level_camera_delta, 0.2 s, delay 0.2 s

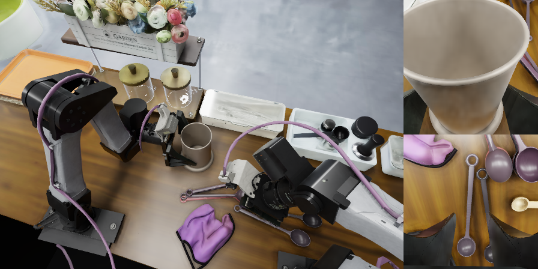R 148 605 158, -34 93 14, 39 0 92, 39. L -17 642 340, 97 6 -21, -22 1 -98, 84. Camera 694, 0 85 52, 100 0 0

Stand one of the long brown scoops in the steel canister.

R538503483499499499510 L499502499497500502482
